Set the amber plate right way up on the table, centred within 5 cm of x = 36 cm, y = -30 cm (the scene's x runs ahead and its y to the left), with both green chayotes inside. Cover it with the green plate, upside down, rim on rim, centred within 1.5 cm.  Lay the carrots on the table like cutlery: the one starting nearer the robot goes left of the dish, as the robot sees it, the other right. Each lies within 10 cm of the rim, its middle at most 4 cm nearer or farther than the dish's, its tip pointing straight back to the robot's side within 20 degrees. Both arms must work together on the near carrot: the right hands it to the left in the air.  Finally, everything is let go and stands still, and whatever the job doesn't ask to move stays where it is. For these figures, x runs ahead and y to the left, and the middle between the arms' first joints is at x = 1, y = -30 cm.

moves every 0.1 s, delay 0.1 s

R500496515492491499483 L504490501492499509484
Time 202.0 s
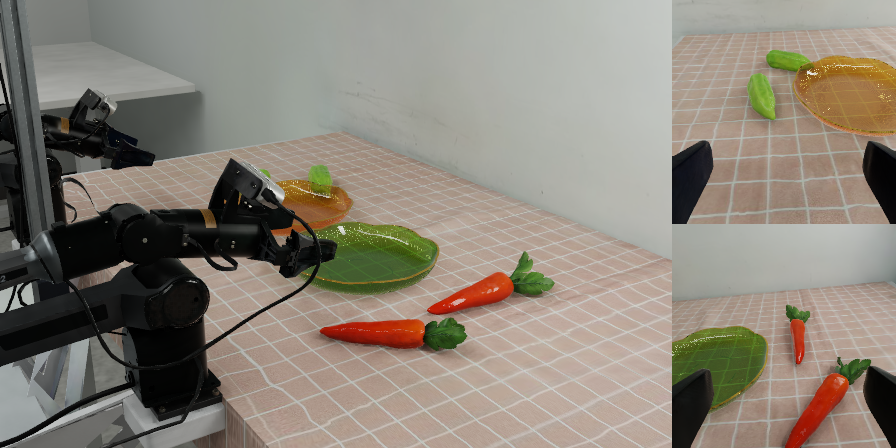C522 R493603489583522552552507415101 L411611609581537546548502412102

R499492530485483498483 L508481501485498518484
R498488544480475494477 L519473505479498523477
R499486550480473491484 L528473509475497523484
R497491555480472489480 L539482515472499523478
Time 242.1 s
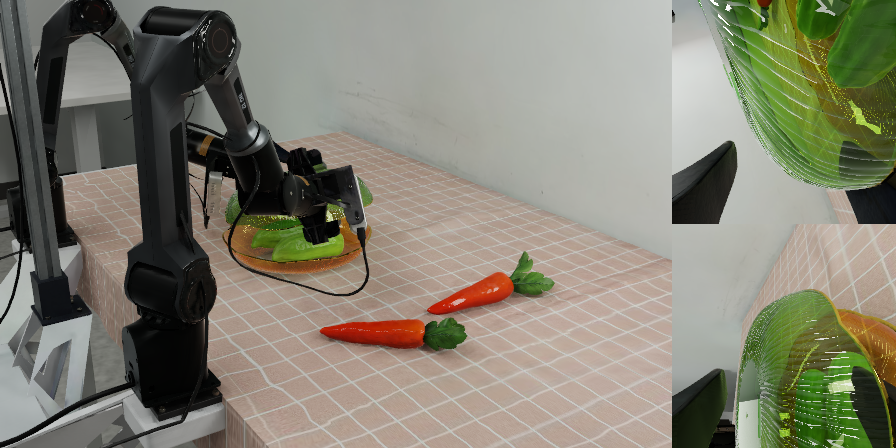C522 R496614554531533589524588459082 L479617590595526480481593531070

R498526507494494499500 L496509501514495507500
R498522504496495499500 L497508500510497504500
R498518501497497499500 L499508500505498502500
R498514498498498499500 L500506499
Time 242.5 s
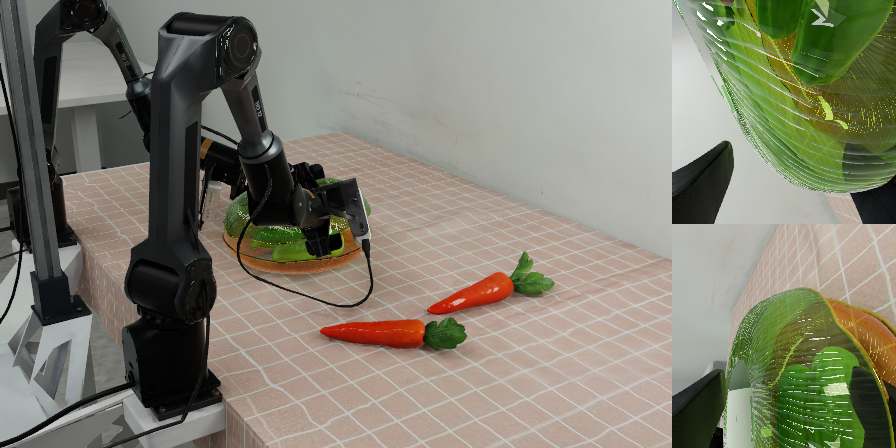C522 R496621556526536589525587457082 L477621591593535488473587541073

R498512497497498499500 L501506498
R498512497492499496505 L501505498
R497513498487499493505 L501502497
R498512497483499490514 L501501498
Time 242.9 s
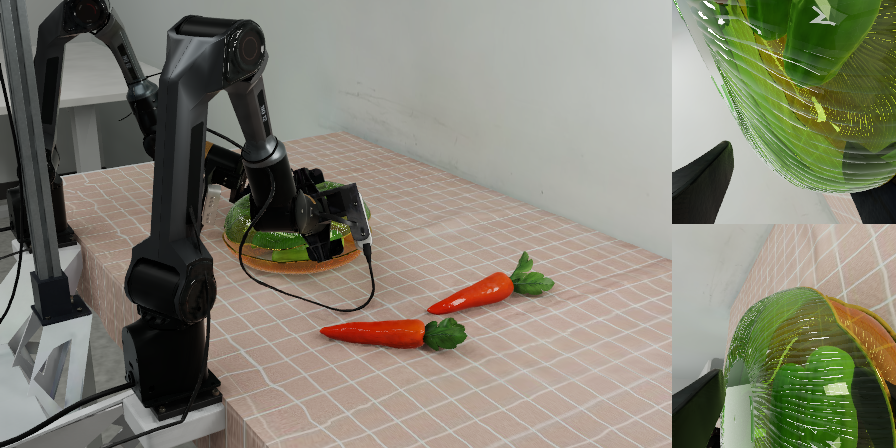C522 R496623557526537589528585456086 L477623591593535489472586542073

R498509496482500489512 L501501498
R501507490486500493507 L501501498
R504506484490500497500
R506504482494500499500
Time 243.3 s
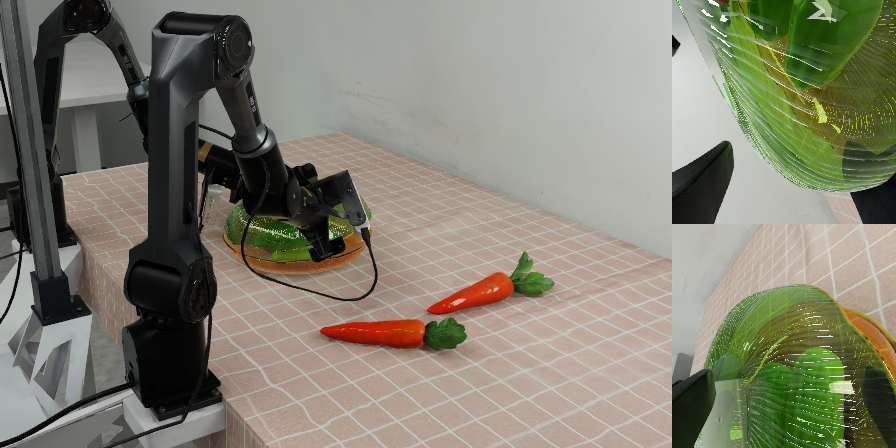C522 R496623557530546584536576446099 L477623591593535489473587542073

R507504480495500500500
R506503479495500501500
R506501478495500501500
R507496475495500501500 L502499498505500503514
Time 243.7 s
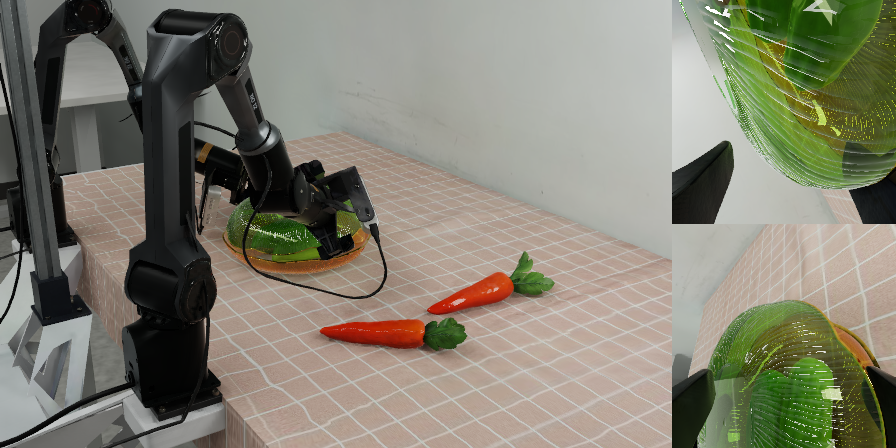C522 R499621554531545584537575446099 L477623590593535489473587542073

R509491471495500501500 L503498496510500506514
R523488464493507497489 L503497497514500509518
R535487458490513494489 L503496500516499510512
R547496453485519494487 L500495507511499507507
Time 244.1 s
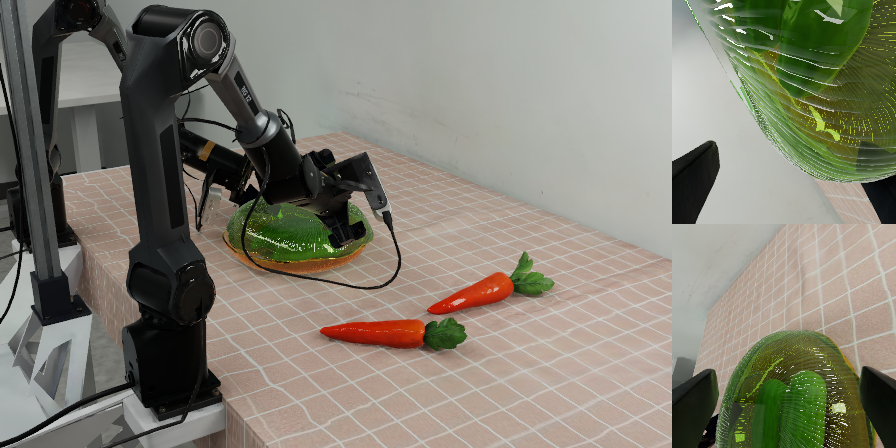C522 R505614547534545583538574444092 L478624588590542491468580551095

R553503451481521495492 L496495512506499504500
R552511447477521498490 L494491514
R550515443475522502493 L492489516
R543519438474521507490 L489484518
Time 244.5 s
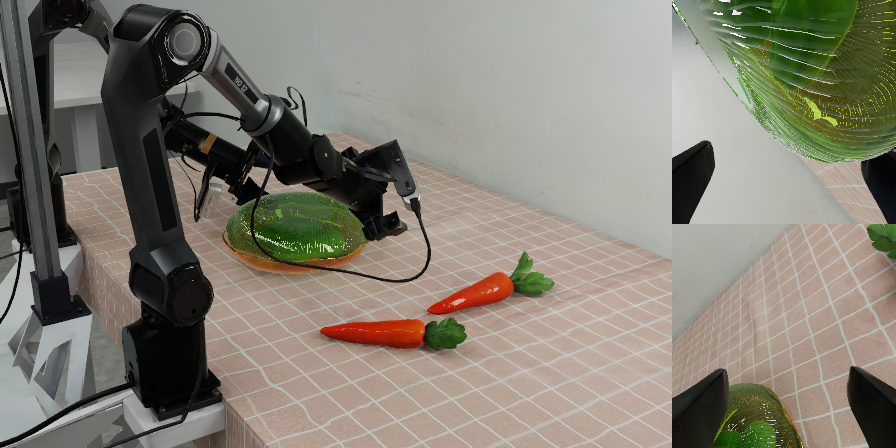C522 R523611534554553565528561426078 L477622591589546495465575556100

R537521434473521511493 L486479520
R526526429472519518489 L483472514502500498500
R517531426471518523492 L481467507503499495500
R501534430472515531494 L480465503504499493500
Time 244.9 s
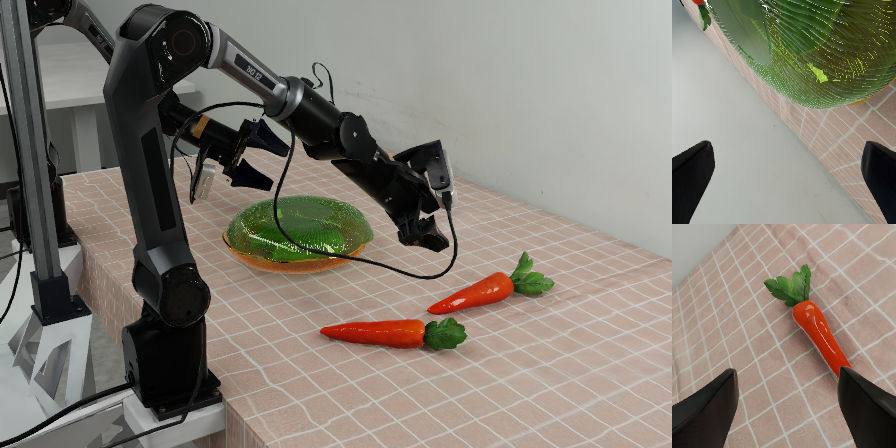C522 R537613515560571536505542409064 L473613596590543495467576556100

R489534434474512536500 L480465502504498492500
R478532443479507538500 L483474502503499494500
R470529452484505540500 L486483503502499497500
R468527465489502536500 L491492504
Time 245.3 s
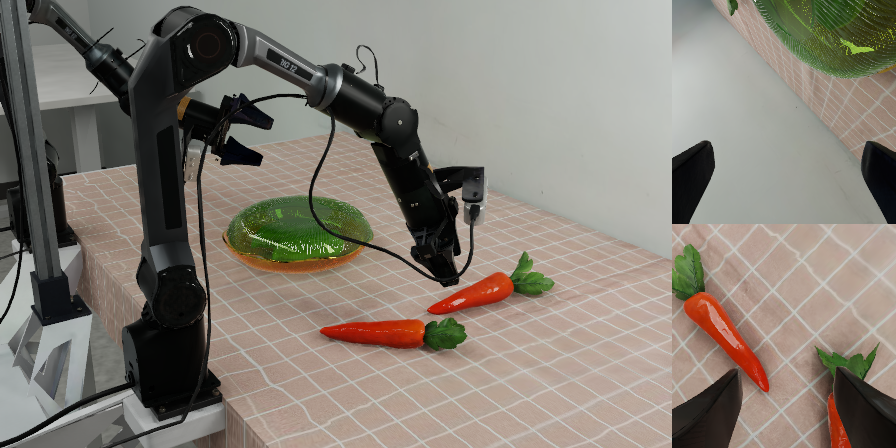C522 R538621496536593509482517403061 L468602595594533496475577559100

R468525475492501532500 L495498503
R473522484495500524500 L496501504
R478520488496500518500 L497502504
R483513491497500512500 L497502504
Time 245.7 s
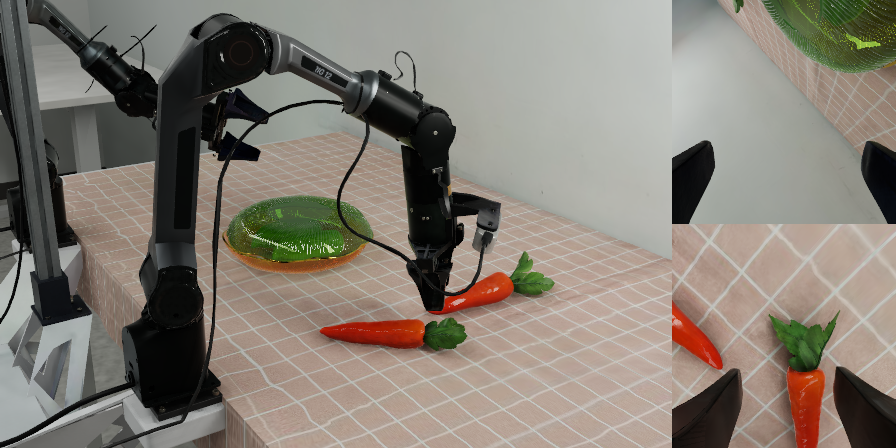C522 R533627490510599503478505403061 L467600595595532496476577559100

R486509492497500509500 L497502504
R487506492498500507500 L497502504
R487505492498500507500 L497502504
R487505492498500507500 L497502504
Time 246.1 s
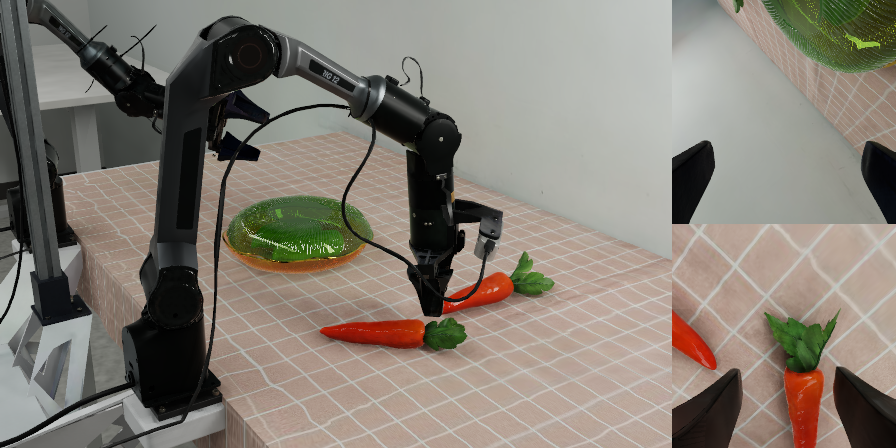C522 R533629490507600502478504402061 L467600595595532496476577559100

R487505493497500507500 L497502504
R487505493497500507500 L497502503
R486505493497500507500 L498501501
R486505493498500507500
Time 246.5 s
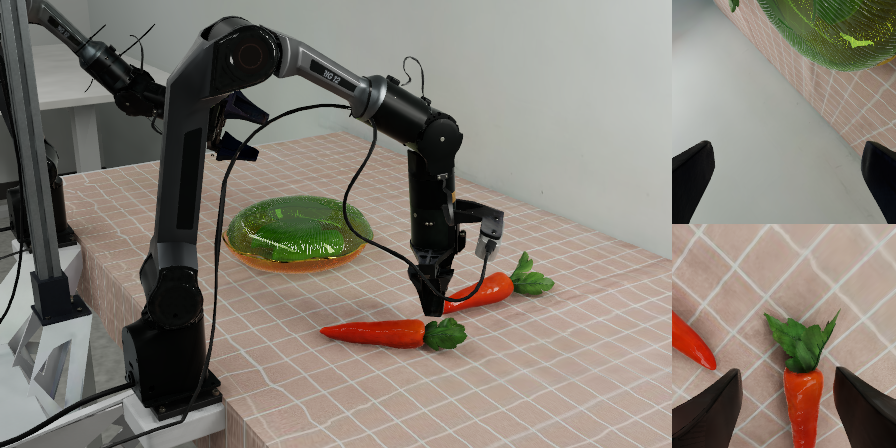C522 R533629490507600502478504402061 L467601596594533497475577559100

R486506493498500507500
R486505493498500506500
R486505493497500506500
R486506493497500506500
R481510494498498506500
R477515496498496505500
R469521495497495507506
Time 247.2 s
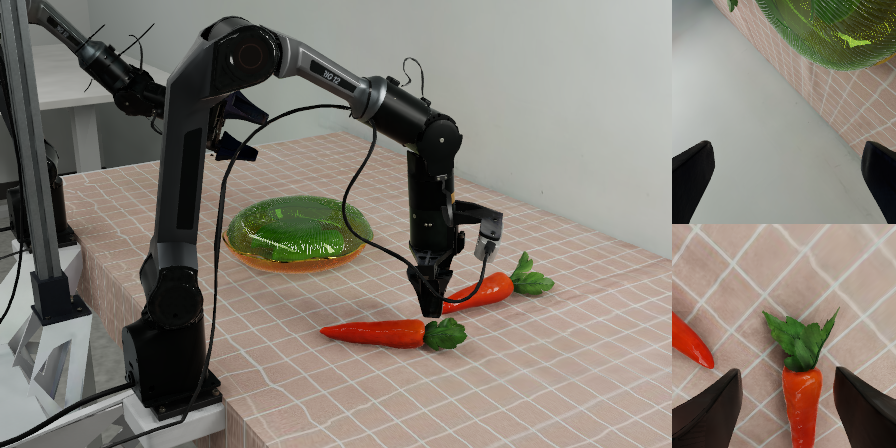C522 R532630490506600502479503402061 L467601596594534497474576559100

R466523494497494508506
R471527494497496507505
R477530494497497506500
R483526494498498505500
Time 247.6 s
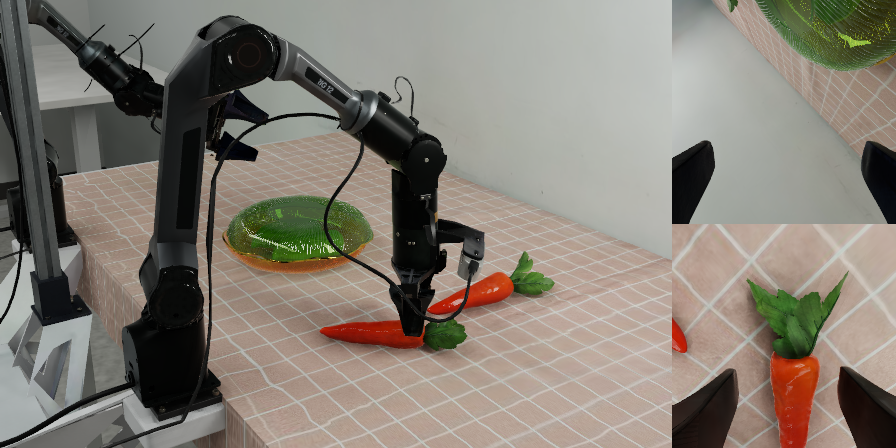C522 R526636490503600501483502401067 L467601596594534497474576559100

R485522494498499506500
R486514493497499506500
R486510494497499506500
R485508493497499506500
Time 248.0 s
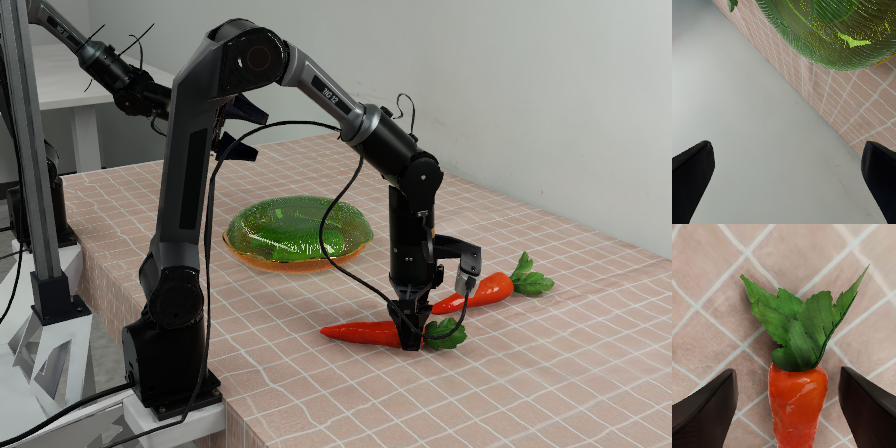C522 R526641490503600502484502401067 L467601596594534497474576559100

R485507493498499506500
R485506493498499505500
R485506493497499506500
R485506493497499506500
